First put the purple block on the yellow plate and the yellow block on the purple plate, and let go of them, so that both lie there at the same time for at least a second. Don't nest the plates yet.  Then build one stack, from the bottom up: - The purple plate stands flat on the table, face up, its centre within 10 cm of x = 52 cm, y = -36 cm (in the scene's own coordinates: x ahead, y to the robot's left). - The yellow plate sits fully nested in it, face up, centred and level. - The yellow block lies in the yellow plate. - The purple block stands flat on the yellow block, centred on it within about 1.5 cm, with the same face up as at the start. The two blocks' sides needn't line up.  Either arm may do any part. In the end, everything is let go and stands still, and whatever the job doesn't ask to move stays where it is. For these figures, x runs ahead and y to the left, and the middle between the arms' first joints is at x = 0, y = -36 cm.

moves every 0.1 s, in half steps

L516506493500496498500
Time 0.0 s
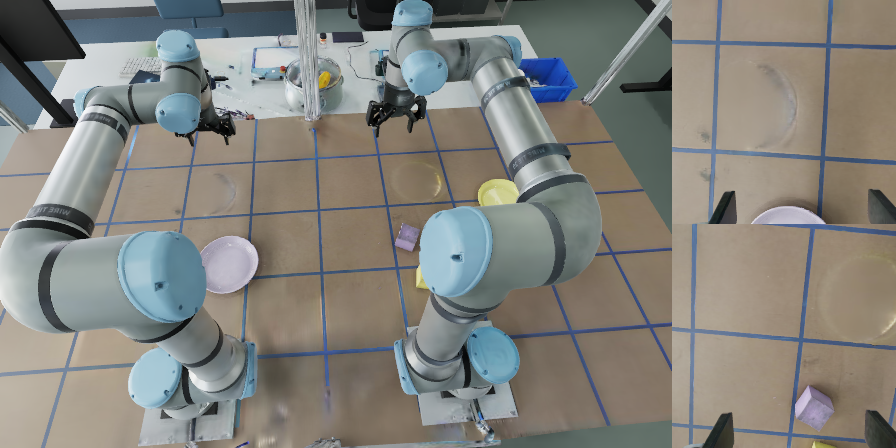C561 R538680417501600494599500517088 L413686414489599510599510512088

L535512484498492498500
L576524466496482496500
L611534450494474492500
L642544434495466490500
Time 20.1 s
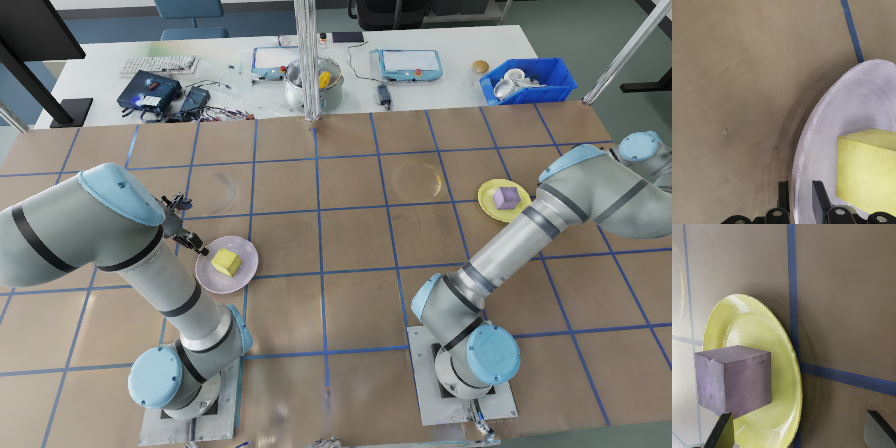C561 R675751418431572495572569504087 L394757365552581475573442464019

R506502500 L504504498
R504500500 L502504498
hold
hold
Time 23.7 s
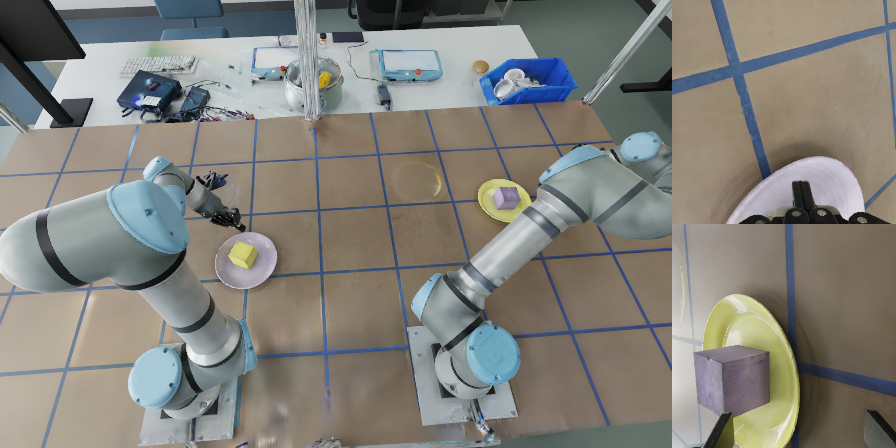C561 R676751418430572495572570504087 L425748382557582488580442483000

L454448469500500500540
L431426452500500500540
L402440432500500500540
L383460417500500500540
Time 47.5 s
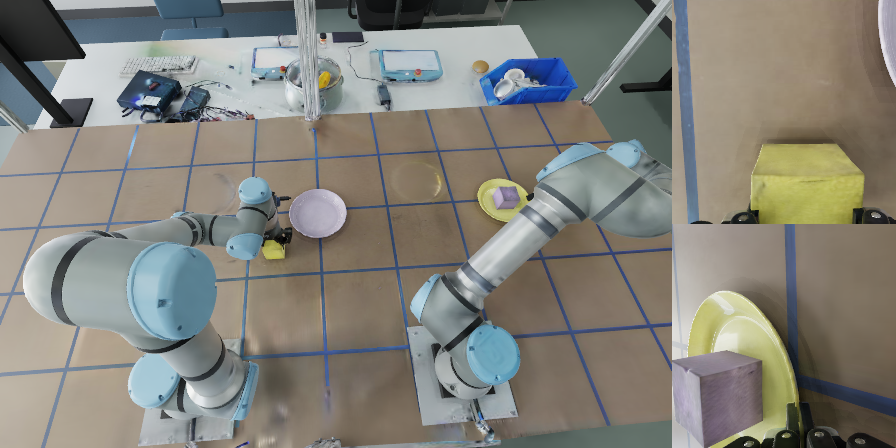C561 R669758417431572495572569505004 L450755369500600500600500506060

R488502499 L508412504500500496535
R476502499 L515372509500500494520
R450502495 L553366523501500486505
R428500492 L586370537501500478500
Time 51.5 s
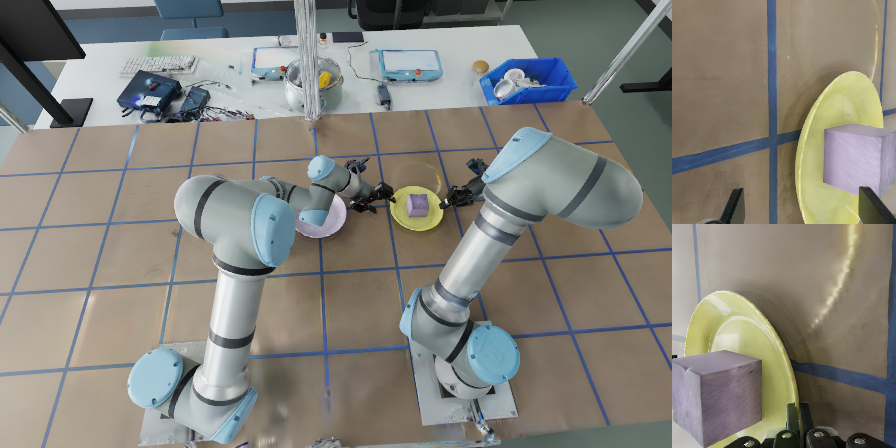C561 R591759409431572495572569504004 L544752405570572504571430505070

L538532500500500502460
L536534500500500500460
L530530502500500500466
L524526501500500500467
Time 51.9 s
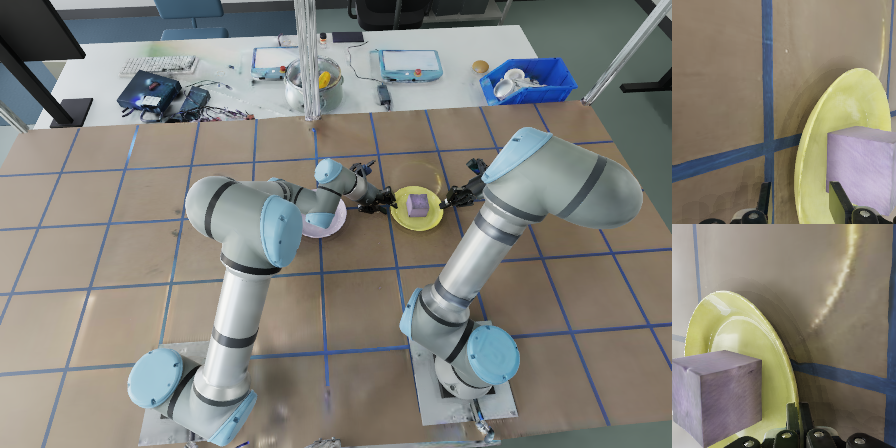C561 R591758409431572495572569504004 L548756405569572504572430505036

L518518501500500500473
L512514501500500500485
L508508500
L504506500
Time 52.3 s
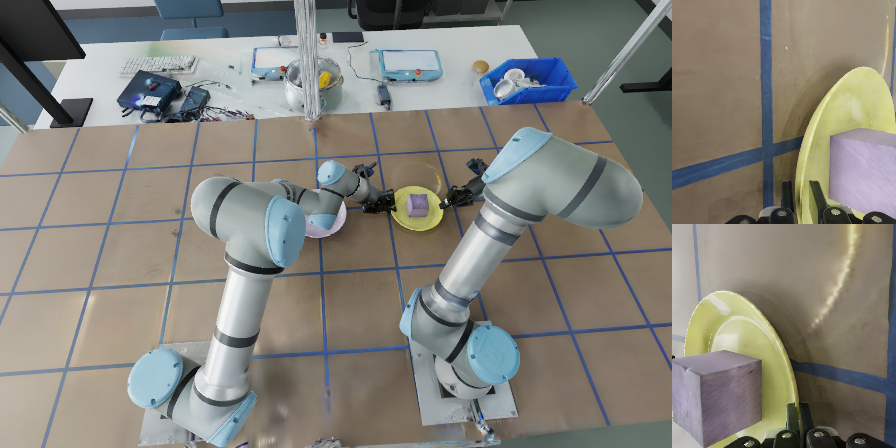C561 R591758409431572495572569504004 L550758405570572504572430505014

hold
hold
hold
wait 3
L500498500500500500485
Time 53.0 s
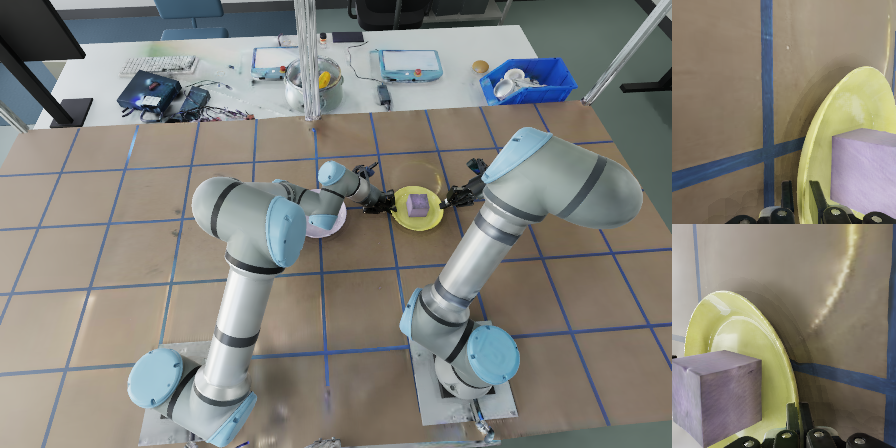C561 R591758409431572495572569504004 L550759405569572504572430505014

L500498500500500500485
L500498500500500500485
hold
R500488500 L500488500500500500493
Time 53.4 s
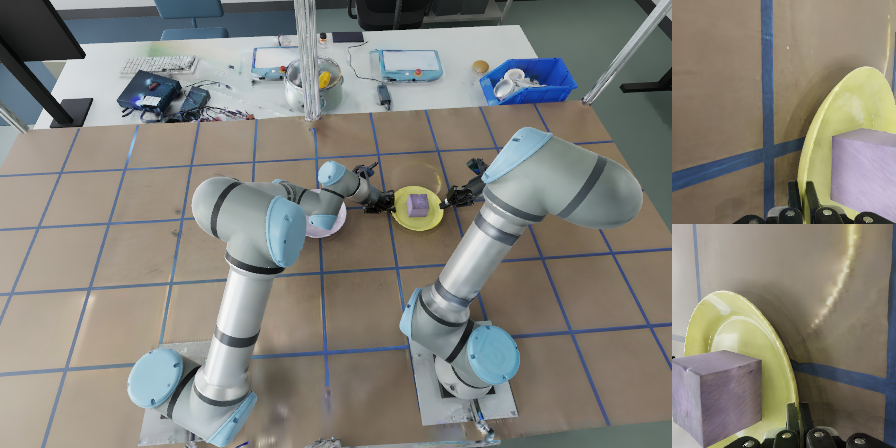C561 R591758409431572495572569504004 L550759405569572504572430505006

R500478500 L500476500500500500494
R498456500 L498456500500500500494
R496438500 L496438500
R480432499 L480432499
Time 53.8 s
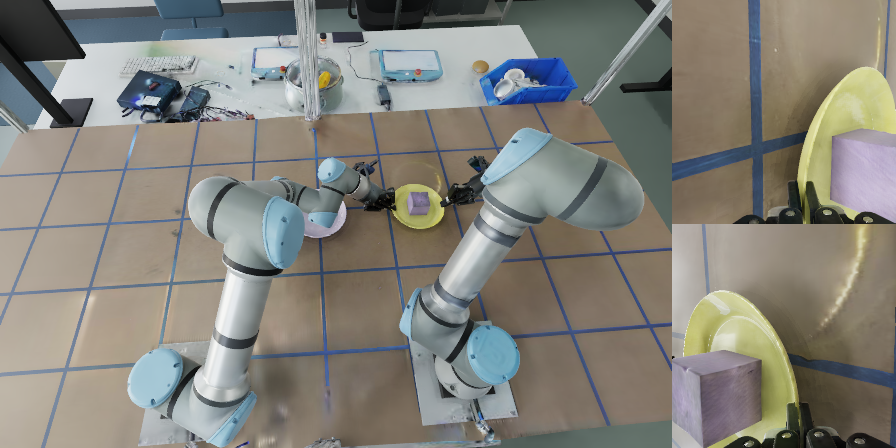C561 R591754409431572495572569504004 L550754405569572504572431505006

R464430498 L464432498
R436446496 L436446496
R412460495 L412462495
R394476492 L394478494
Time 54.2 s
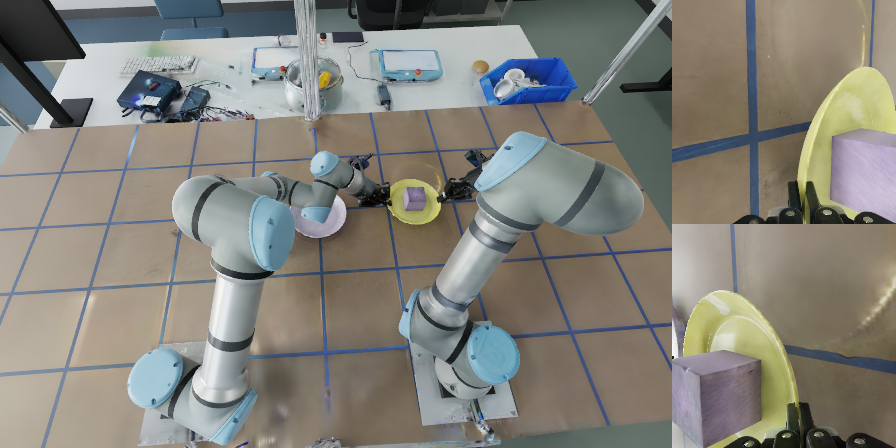C561 R584748409431572495572569504004 L544747405569572504572430505006

R384488493 L384488493
R378494491 L378494493
R376496491 L376498493
R374498491 L374500491
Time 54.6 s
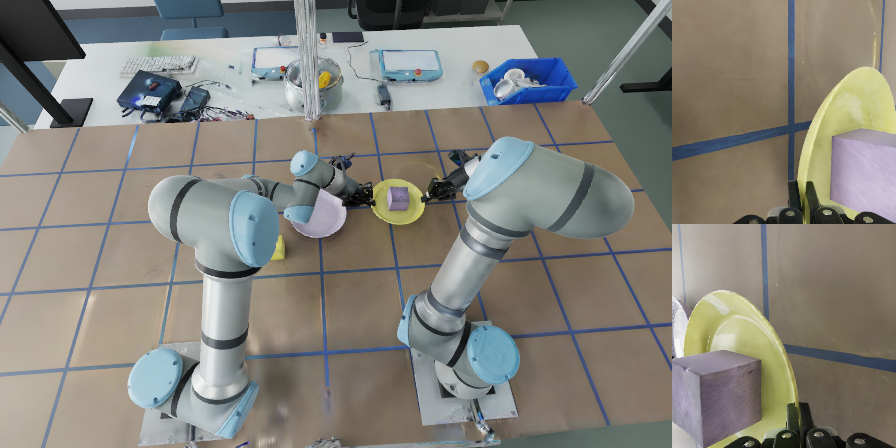C561 R570747408431572495572569504004 L529746404569572504572430505006

R374498491 L374500491
R372498490 L372500490
R372498490 L372500490
R372498490 L372500492
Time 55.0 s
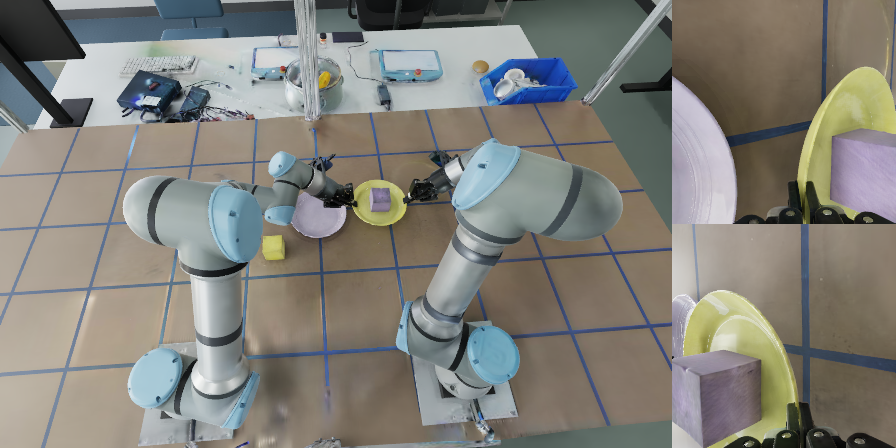C561 R555747407431572495572569504004 L514746403569572504572430505006

R374498491 L374500493
R374498491 L374500493
R374498491 L374500491
R374498491 L372500490
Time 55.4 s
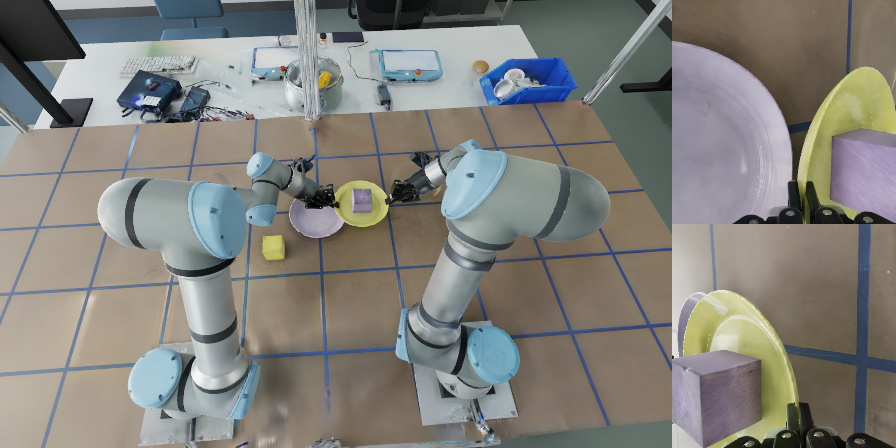C561 R540746406431572495572569504004 L499746403569572504572430505006

R372498490 L372502490
R372500490 L372502490
R372500490 L372502490
R374500491 L374502491
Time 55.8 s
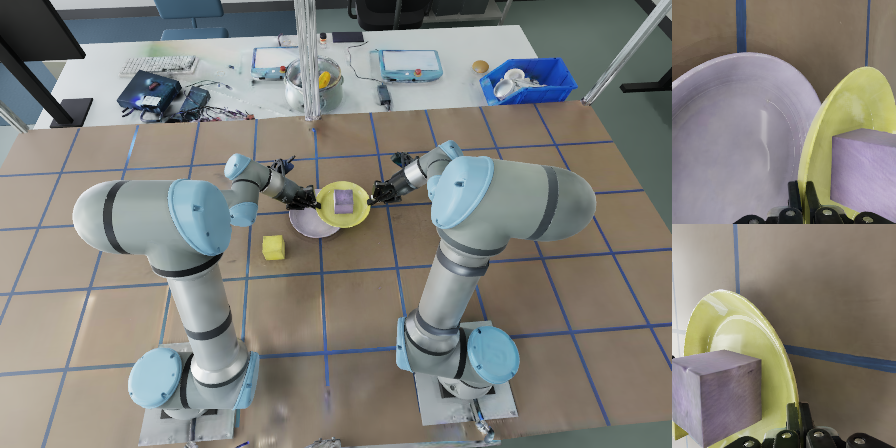C561 R525746405431572495572569505004 L484746402569572504572430505006

R374500491 L374502491
R386500491 L386502491
R398500492 L398502492
R420500493 L420500493
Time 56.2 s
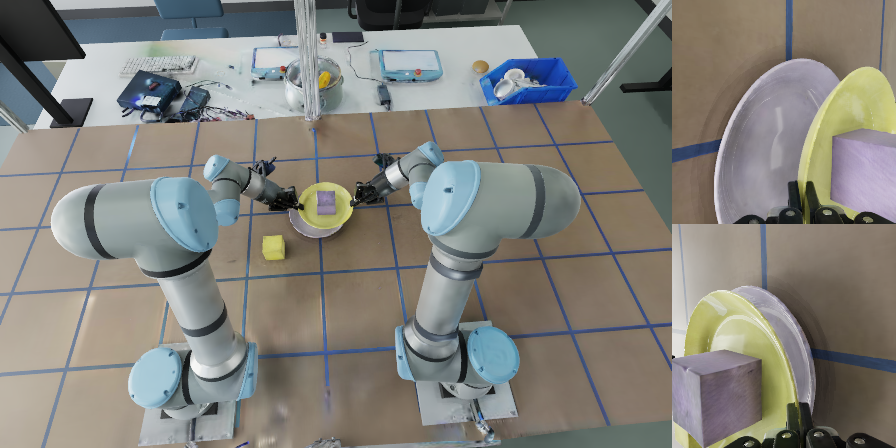C561 R511746404431572495572569504004 L470746401570572504572430505006

R438500496 L438500496
R456500497 L456500497
R470500498 L468500498
R480500499 L480500499
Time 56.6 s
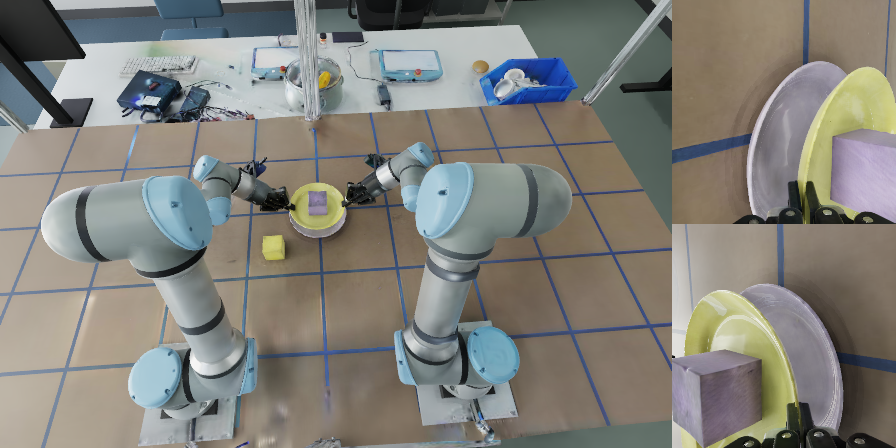C561 R505746404431572495572569504004 L465746400570572504572430505006

R488500499 L488500499
R494500500 L492500498
L496500498
hold
